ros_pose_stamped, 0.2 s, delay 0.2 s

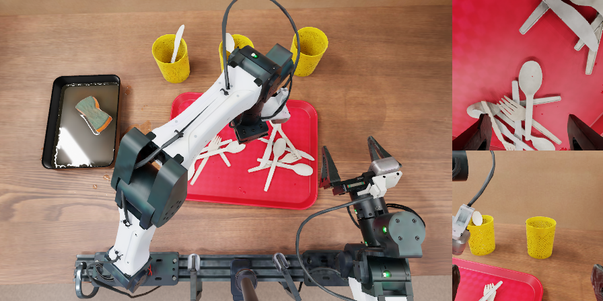R 234 -217 204, 98 18 2, 18 -98 -1, 95. L 313 -10 112, -3 5 -100, -95 -32 1, 57. Camera 55 30 790, 29 0 -96, -2 -100 -1
right_pose: {position: {x: 0.2335, y: -0.2175, z: 0.2043}, orientation: {x: -0.698, y: -0.061, z: -0.711, w: 0.067}}
right_gripper: {position: 0.0948}
left_pose: {position: {x: 0.3134, y: -0.0101, z: 0.1125}, orientation: {x: -0.811, y: 0.585, z: 0.028, w: 0.014}}
left_gripper: {position: 0.0569}

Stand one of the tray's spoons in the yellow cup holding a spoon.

right_pose: {position: {x: 0.2335, y: -0.2175, z: 0.2044}, orientation: {x: -0.697, y: -0.061, z: -0.711, w: 0.067}}
left_pose: {position: {x: 0.3123, y: -0.0121, z: 0.1037}, orientation: {x: -0.807, y: 0.589, z: 0.026, w: 0.015}}
left_gripper: {position: 0.0558}
